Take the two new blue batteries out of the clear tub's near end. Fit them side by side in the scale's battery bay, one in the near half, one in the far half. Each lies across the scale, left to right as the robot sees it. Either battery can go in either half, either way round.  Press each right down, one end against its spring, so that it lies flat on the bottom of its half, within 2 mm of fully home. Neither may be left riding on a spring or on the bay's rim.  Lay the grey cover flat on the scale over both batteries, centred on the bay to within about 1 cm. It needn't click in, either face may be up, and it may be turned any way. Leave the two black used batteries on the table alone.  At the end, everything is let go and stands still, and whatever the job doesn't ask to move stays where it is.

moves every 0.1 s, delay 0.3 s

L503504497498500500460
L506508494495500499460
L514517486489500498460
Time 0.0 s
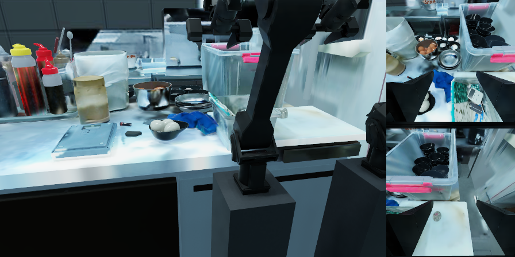C523 R597512474491566575598494517087 L514513459485564575599505516087

L519524479485499498473
L528535471478500497495
L533541466474500496500
L535545463472499496500
L535544463472499496500
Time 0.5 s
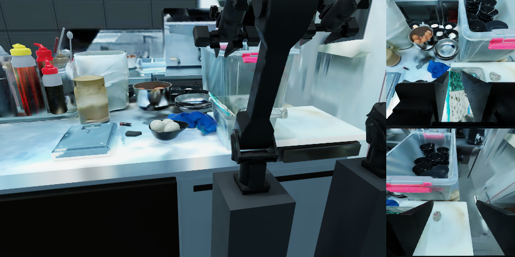C523 R597512474491566575598494517086 L521521452487577563599504515023

L532540466475499496500
L529535470478500496500
L522528477483500497500
L517522482486500498500
L512514488491499499500
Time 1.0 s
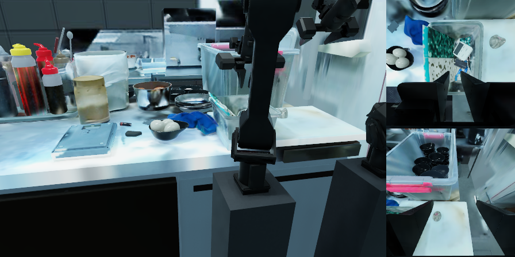C523 R597512474491566575598494517086 L538542435494597522599503514022

L508509492494499499500
L503504497
hold
hold
hold
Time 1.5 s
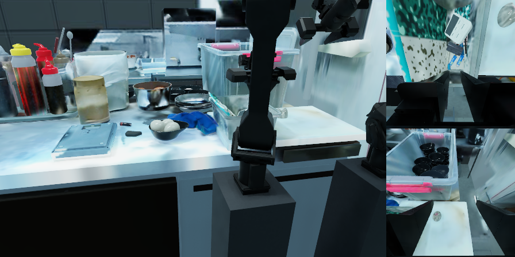C523 R597512474491566575598494517086 L545550429498600504599502514022

hold
L500504501
L500508501499501501500
L499517502498501502500
L499523503497501503500
L499524503497501503500
L499521503497501502500
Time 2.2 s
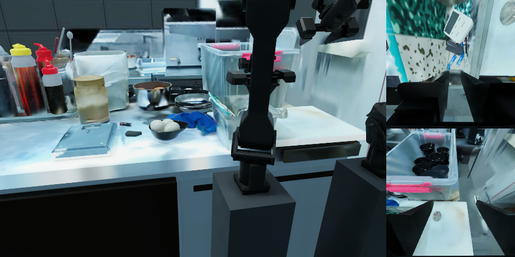C523 R597512474491566575598494517086 L545553429497600503599502514022

L499515502
L500510501499500501500
L500504501
hold
hold
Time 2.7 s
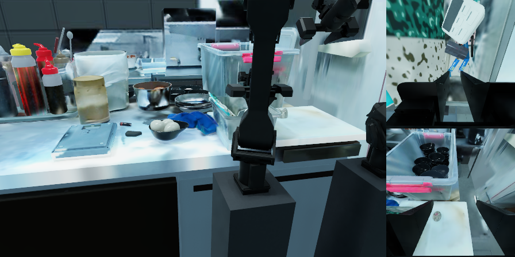C523 R597512474491566575598494517086 L545563430494600498599506512022

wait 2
L499506500
L499512501500500499500
L499518501
L500520501500500498500
L500516500
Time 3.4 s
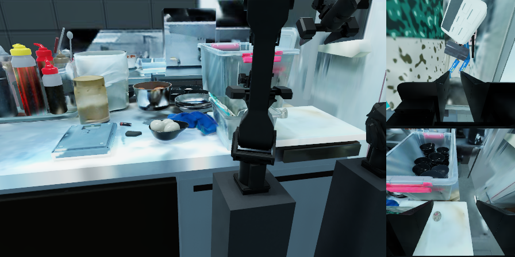C523 R597512474491566575598494517086 L545565430494600498599507512022

L500511500
L501508499
L501506499
L501506499500499499500
L502505499
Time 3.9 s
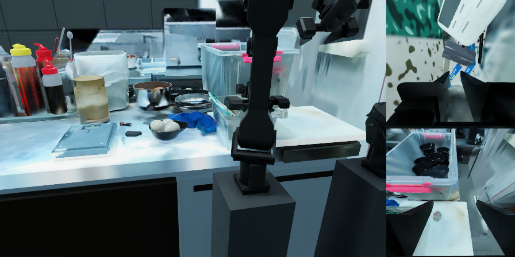C523 R597512474491566575598494517086 L545572431495600498599505512022

L501504498
L500502498
L500501498
L500501498
hold
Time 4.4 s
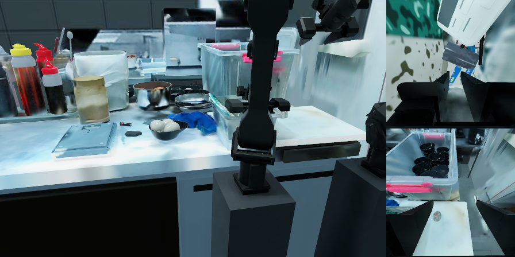C523 R597512474491566575598494517086 L545574431496600500599504512022

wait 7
L500501499500500499495
L500501499500500499495
L499501500500500500490
L500501499499500500493
L500500499499500500494
L500500500500500500495
L500501500500500500495
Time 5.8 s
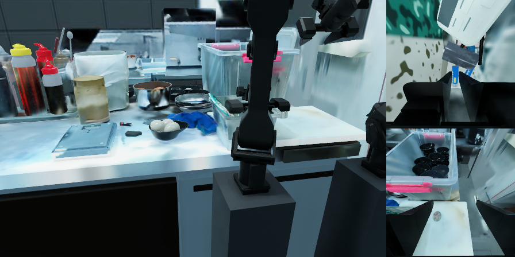C523 R597512474491566575598494517086 L545574431497600500599503512012

L500501499500500500495
L500500499500500500495
L500496499500500500505
L500492498
L500483499
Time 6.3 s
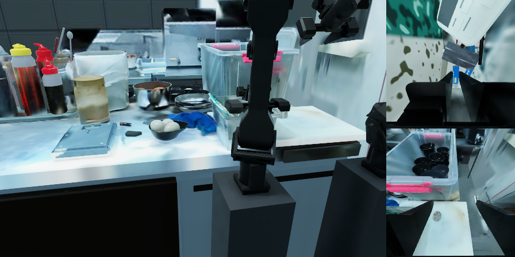C523 R597512474491566575598494517086 L545574431497600500599503512009

L500475499
L500463501502500500500
L499455503504500500500
L495450504505498499500
L491448504506497499500
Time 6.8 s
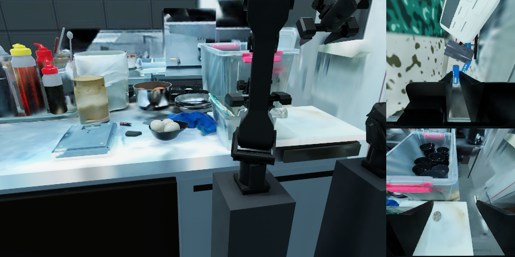C523 R597512474491566575598494517086 L545567430497600499599503513009

L472458510510491500500
L454469514513485500500
L440480515513480500500
L436485514512478501500
L434495510508477502500
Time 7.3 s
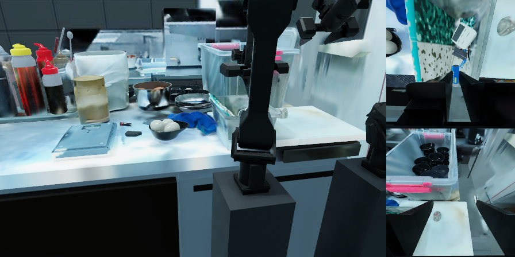C523 R597512474491566575598494517086 L538545432497600509597501522009

L433500506505476502500
L433504505503475502500
L432504505502475502500
L433504505502475502500
L432503505502474503500
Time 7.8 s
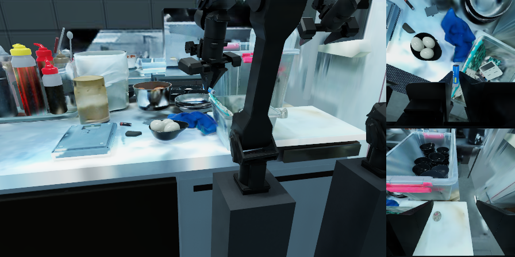C523 R597512474491566575598494517086 L505542436488597520581498558009

L433504505502474503500
L432504505502474502500
L432504505502474502500
L432504504502475503500
L436506505502477503500
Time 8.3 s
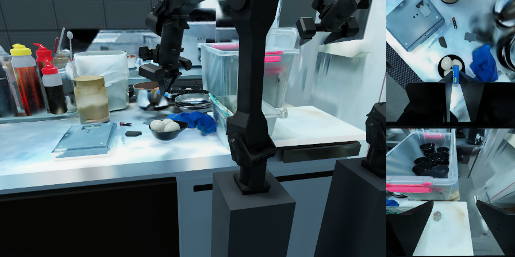C523 R597512474491566575598494517086 L471545437478596514548498588009

L439507506502479502500
L448513506501483502500
L453516506501485501500
L459521507500488501500
L462522508500490501500
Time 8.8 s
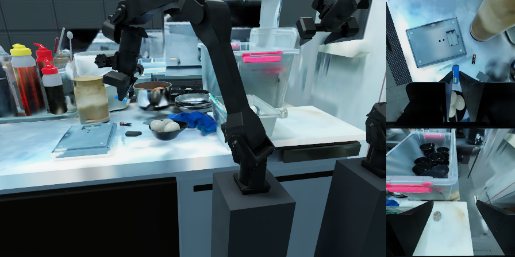C523 R597512474491566575598494517086 L439550438471596505510497600009

L469520507500492501500
L474517506501493501500
L482510504501496501500
L488505503500498501500
L494500502
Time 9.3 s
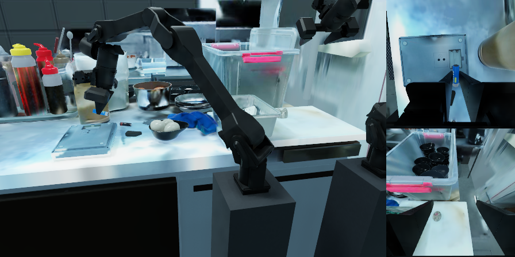C523 R597512474491566575598494517086 L421562441470595499491498600009

L498499501
L499498500
L499497500
L499497501
L499497501
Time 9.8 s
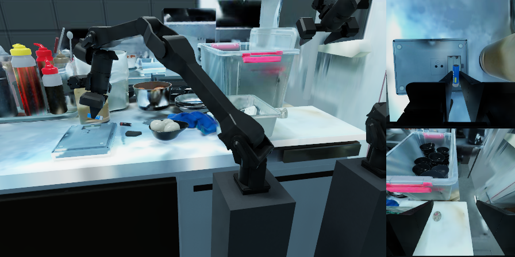C523 R597512474491566575598494517086 L417565442470595498488498599009

L499498501
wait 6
L498503501503500502500
L496506503506502503500
L492512504510504506500
L489515504513504507500
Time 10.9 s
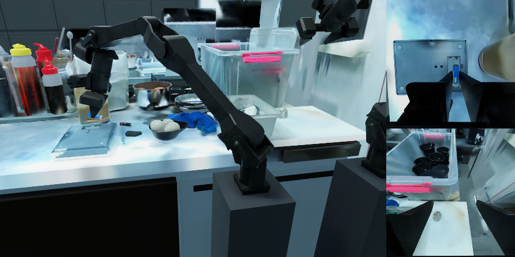C523 R597512474491566575598494517086 L417564442469595499488497599009

L492515503510503506500
L496511503506502503500
L499508502
L500507501
L502506500
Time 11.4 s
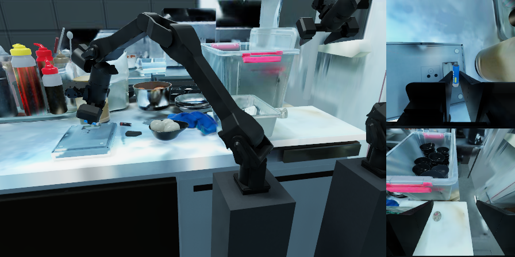C523 R597512474491566575598494517086 L413570443460590515493481598009

L504505500
L502504500
hold
hold
hold
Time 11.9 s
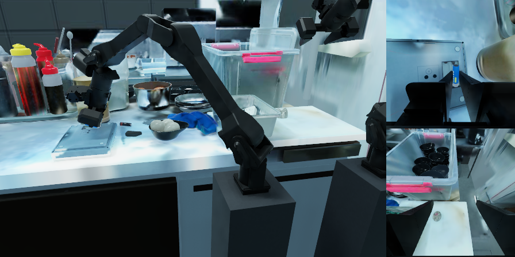C523 R597512474491566575598494517086 L413573443460590517494479598009

L501499500500500500514
L500498499500500500510
L501499500500500500505
L500499500500500500495
L500496500
L500491500
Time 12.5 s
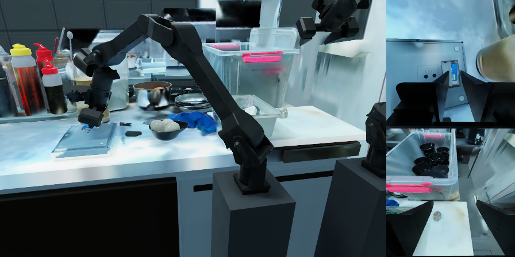C523 R597512474491566575598494517086 L413572444460590517494479598019

L500490499
L500491499
L500495500
L500498500
hold
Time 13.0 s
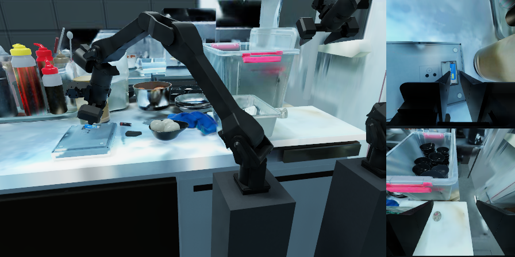C523 R597512474491566575598494517086 L413569444460590517494479598018

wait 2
L499500500498506499494
L496501500496511499494
L492501500492520497492
L491502500489526496494
L492502499491523497500
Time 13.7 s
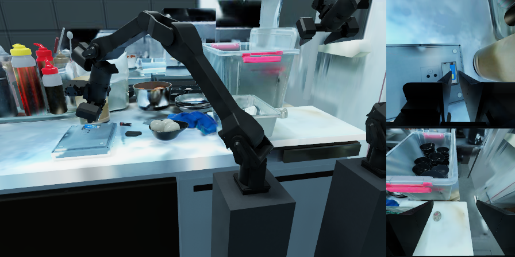C523 R597512474491566575598494517086 L413568443461590517499481598011

L495503500494516498500
L498505501497507499500
L500507500
L501509501
L501509500
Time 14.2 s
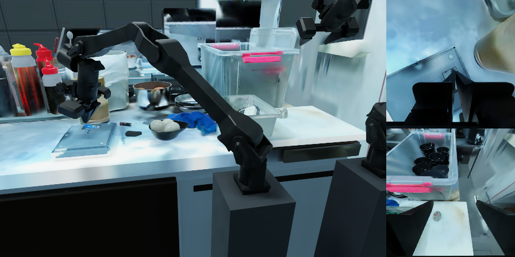C523 R597512474491566575598494517086 L409570443471594517530492595000

L502509500
L503509500
L503509500
L502509500
L502507500
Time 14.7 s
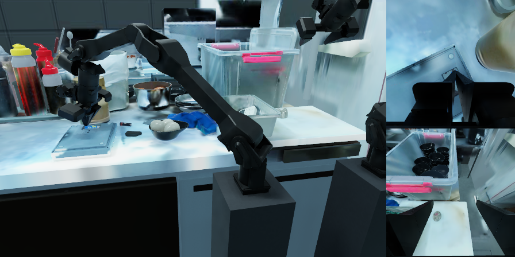C523 R597512474491566575598494517086 L409573443471594517531493595000

L503506500
L502506500
L502506500
L502506500
L502506500
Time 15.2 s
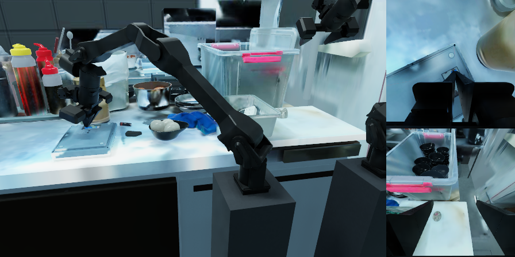C523 R597512474491566575598494517086 L410573443470594517531492595000

L502506500
L502506500
L502506500
L502506500
L502506500
L502506500
L502506500
L502499500
L502493500
L510487499500495499500
L519481499500490499500
L531483498500482500500
L539486496499476500500
L537491495499477500500
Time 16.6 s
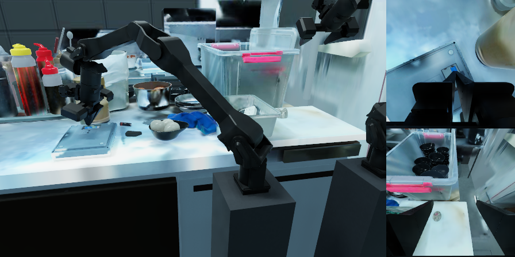C523 R597512474491566575598494517086 L412570443472595516527492596000

L530492496499481500500
L519495496500488500500
L512497498500492500500
L506499499500496500500
L502499500
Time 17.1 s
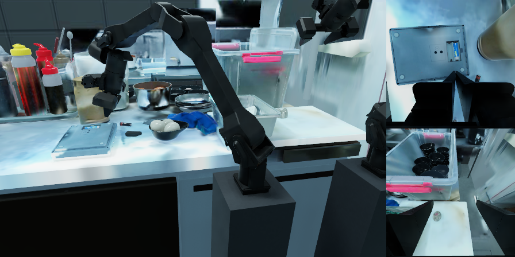C523 R597512474491566575598494517086 L428564442468595504494494600000

hold
hold
hold
L505497499500501499500
L509495498500500498500
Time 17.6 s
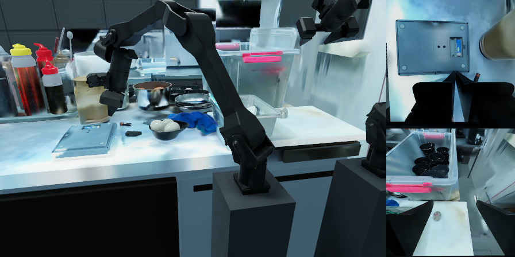C523 R597512474491566575598494517086 L430563442468595502488494599000

L521488495501500495500
L531483493501500492500
L544477490501501489500
L553474488501501487500
L561478488501500487500
L564484489500500489500
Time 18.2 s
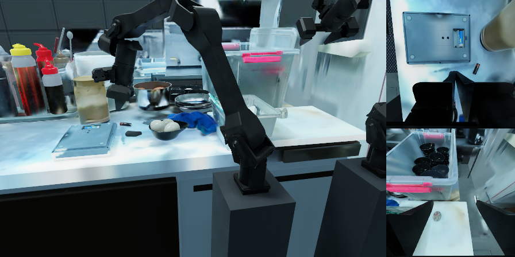C523 R597512474491566575598494517086 L440557439475597503488494599000

L566492492499500490500
L567494493499500490500
L567495493499500490500
L567495492498500490500
L567495492498500491500
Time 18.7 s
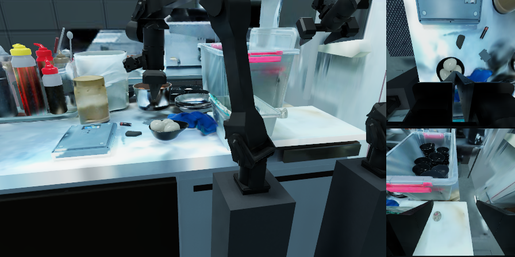C523 R597512474491566575598494517086 L470548435494600504488496599000

L568495493498500491500
L568496493498500490500
L567496492498500490500
L565497492498500491500
L564498493498500491500
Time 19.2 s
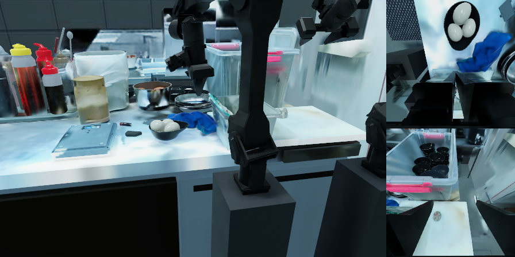C523 R597512474491566575598494517086 L504545433510599501487500599000

L556507495495501492511
L548517496493502494511
L537527497491503495508
L532533498490503496500
L525530499491502497500
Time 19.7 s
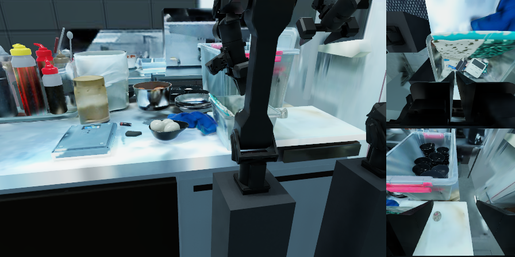C523 R597512474491566575598494517086 L535546431524597496488507599009

L521525499493502498500
L513516500495501498500
L508510500497501499500
L504504500
L502502500
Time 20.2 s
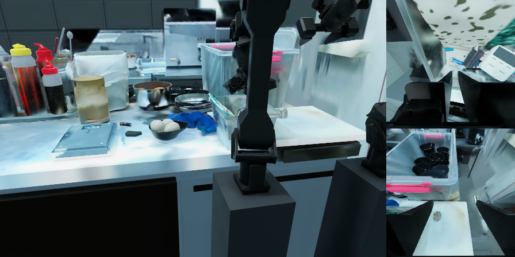C523 R597512474491566575598494517086 L548559431530594483494520598011

hold
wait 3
L501506499
L502512499
L504519500
L505523501
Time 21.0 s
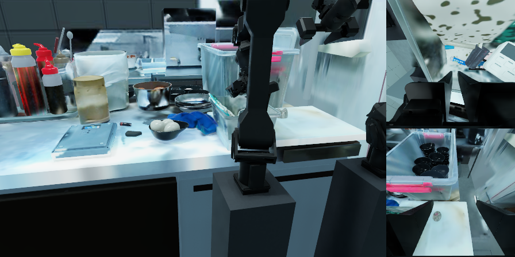C523 R597512474491566575598494517086 L550561431530593480494523597011

L504519500
L502512500
L501508500
L500507498499500501500
L499504496498500502500
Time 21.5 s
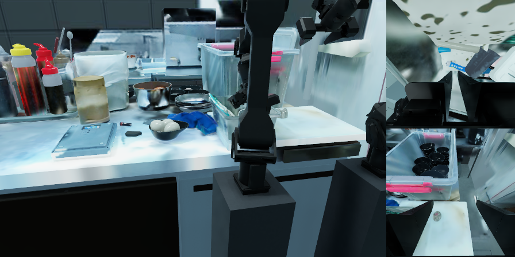C523 R597512474491566575598494517086 L552570431530593481494522597011

L498503494496501502500
L499503493495501502500
L499502493496501503500
L498502495497501502500
L499503496
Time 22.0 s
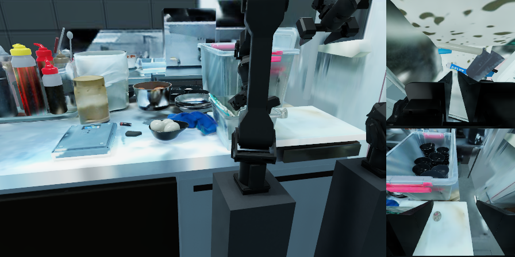C523 R597512474491566575598494517086 L552571430529593479494524597011

L499502498
L499503498
L499503498
L499502498
L499503498
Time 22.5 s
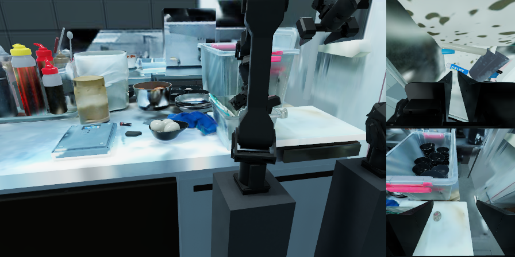C523 R597512474491566575598494517086 L552571429528593476494526596011

L499503498
L499502498
L499503498
L499503498
L499502498
L499503498
L499503498
L499502498
L499503498
L499503498
L499502498
L496503498500500505500
L493504498501499509500
L490504497502499512500
L488505497502499513500
L489505497502500512500
L491504497502500510500
L495503497500500506500
L497503498
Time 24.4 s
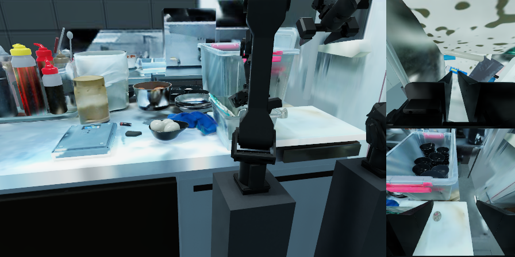C523 R597512474491566575598494517086 L549571428513597479490522597011

L498503498
L499503498
L499504497
L499504497
L499503498
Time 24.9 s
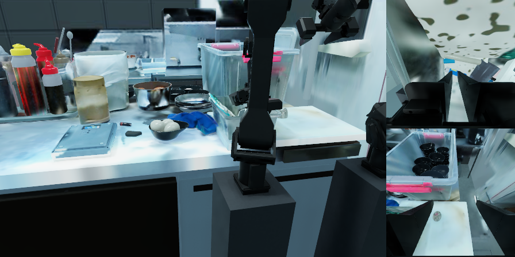C523 R597512474491566575598494517086 L547571428507598481488519597011

L499503497
L499503497
L499504497
L499503497
L499503497
L499503497
L499504497
L499504497
L499498497499500500500
L500492498499500499500
L507492501499500490500
L516492504500501480500
L515494504500501481500
L510496503500501488500
L504499502500500495500
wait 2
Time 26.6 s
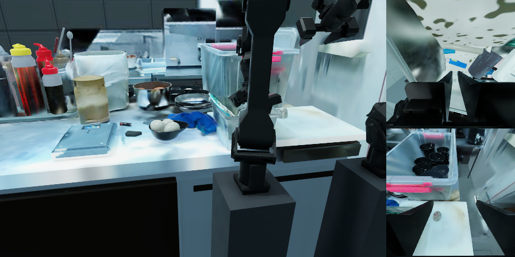C523 R597512474491566575598494517086 L551569429527594481493522597011

hold
L500504500
L500508500
L499511500500500502500
L497512501501500504500
L494508500502500509500
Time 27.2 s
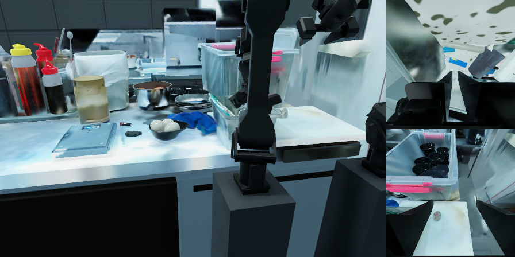C523 R597512474491566575598494517086 L552569429529593480494523597011

L491503499502499513500
L492500499502499511500
L494500500501499508500
L497500500501500504500
hold
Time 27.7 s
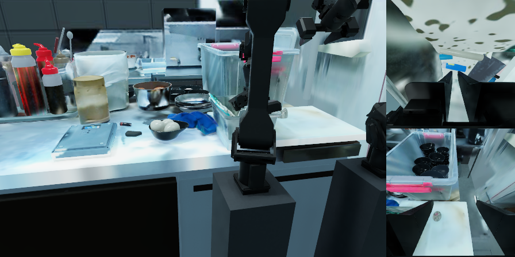C523 R597512474491566575598494517086 L549573429517597482491519598011

hold
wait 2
L501494500
L501489501499500499500
L500484501501512499500
L498483501503524499500
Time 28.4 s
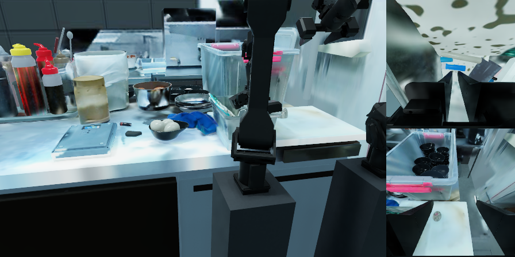C523 R597512474491566575598494517086 L548573429512598483489518598011

L497487500505540499511
L496491501506549500511
L496493500507555501505
L496492501507556501500
L496493500506551501500
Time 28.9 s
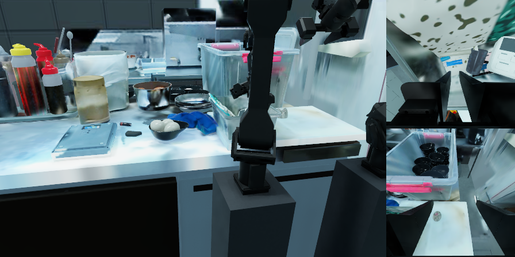C523 R597512474491566575598494517086 L548566429507598483528514595020

L496494500506548500500
L496496501505538500500
L497496500504531501500
L498498500503520501500
L499498500502514500500
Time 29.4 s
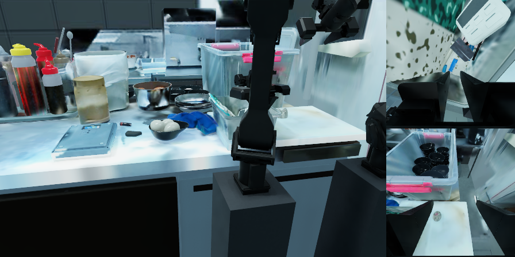C523 R597512474491566575598494517086 L547563429496600493592506539021

L500499500501506500500
hold
hold
hold
hold
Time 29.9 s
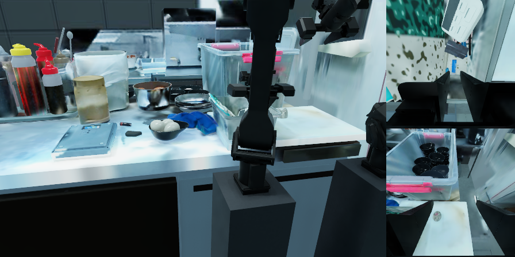C523 R597512474491566575598494517086 L546562429495600498599505512021

L499506500
L498512500500500499500
L498518500
L499521500500500498500
L500518500
L500513500
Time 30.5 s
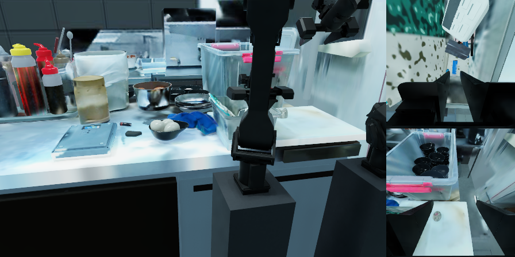C523 R597512474491566575598494517086 L546565429495600499599505513021

L500509500
L500508500
L501506499499500501500
L501505500499500502500
L500503500
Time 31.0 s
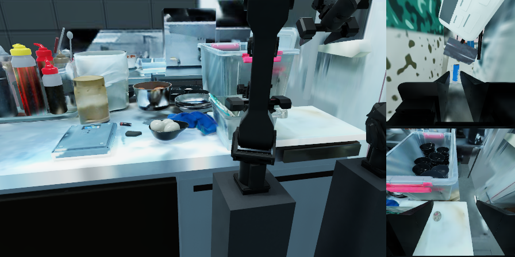C523 R597512474491566575598494517086 L545572429497600499599503513021

hold
hold
hold
L500500500501500500495
L500500500501500500495
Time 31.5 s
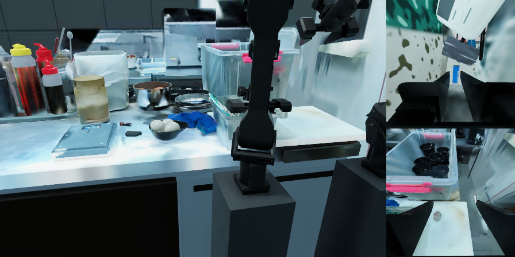C523 R597512474491566575598494517086 L546574429495600498599505513021

L500500499500500500491
L500500500500500500494
L500500500500500500494
L500500500500500500495
L500500500500500500495
L500500500500500500495
